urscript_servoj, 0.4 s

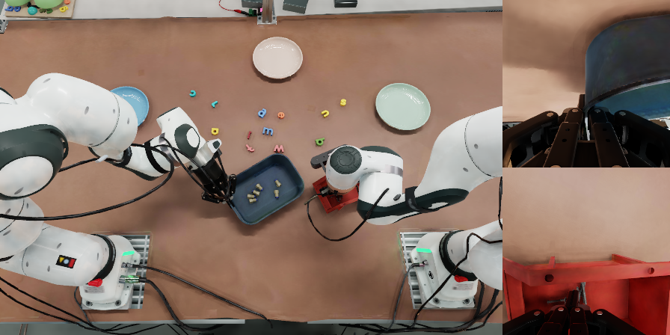R joints 28 8 29 -153 -26 149 61, 210 -222 31, 6 -20 -98, 32 -92 21, 2. L joints -14 17 -29 -145 -60 133 -17, 164 140 58, -60 -45 -66, 49 -86 14, 5. Camera -50 57 1034, 33 1 -94, -1 -100 -2
servoj([0.4838, 0.1333, 0.5008, -2.6761, -0.4598, 2.6056, 1.0676]) # right
rq_move(251) # right
servoj([-0.2497, 0.3016, -0.5136, -2.5366, -1.0524, 2.3128, -0.3043]) # left
rq_move(241) # left

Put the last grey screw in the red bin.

servoj([0.4828, 0.1353, 0.5007, -2.6761, -0.4611, 2.6072, 1.0684]) # right
rq_move(207) # right
rq_move(140) # left
